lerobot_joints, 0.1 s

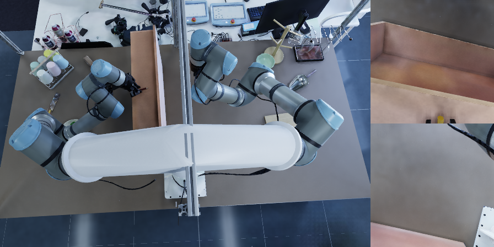R joints 52 -11 115 -163 123 123, 401 -93 553, -1 -1 -100, -97 -24 1, 48. L joints -59 -121 -133 -72 -136 -165, 421 216 433, 10 -35 -93, 96 27 0, 26. Camera -170 -5 1633, 31 -1 -95, -6 -100 0
{"right_j1.pos": 52.3, "right_j2.pos": -11.1, "right_j3.pos": 115.0, "right_j4.pos": -162.6, "right_j5.pos": 123.1, "right_j6.pos": 123.2, "right_grip.pos": 55, "left_j1.pos": -58.8, "left_j2.pos": -121.1, "left_j3.pos": -133.3, "left_j4.pos": -71.5, "left_j5.pos": -136.0, "left_j6.pos": -165.3, "left_grip.pos": 30}

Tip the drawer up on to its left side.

{"right_j1.pos": 52.3, "right_j2.pos": -11.2, "right_j3.pos": 115.0, "right_j4.pos": -162.6, "right_j5.pos": 123.1, "right_j6.pos": 123.2, "right_grip.pos": 55, "left_j1.pos": -58.5, "left_j2.pos": -121.0, "left_j3.pos": -133.2, "left_j4.pos": -71.5, "left_j5.pos": -135.9, "left_j6.pos": -165.4, "left_grip.pos": 30}
